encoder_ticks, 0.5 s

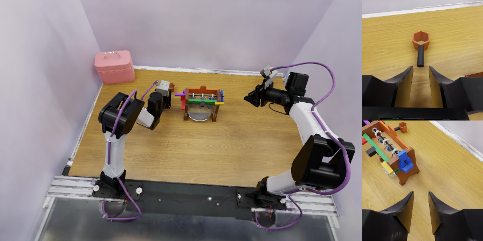R joints -9 85 64 -17 -52 -31, 396 -243 204, 61 70 -37, 75 -66 0, 29. L joints -22 120 50 59 -10 -2, 495 141 51, 96 -20 -19, -20 -98 0, 30. Camera -171 36 843, 54 2 -84, 6 -100 2
1943,3010,2776,1859,1461,1693,29,1802,3410,2611,2724,1933,2021,30

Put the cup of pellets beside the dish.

1943,3010,2776,1859,1461,1693,30,1808,3484,2674,2747,1933,2024,30
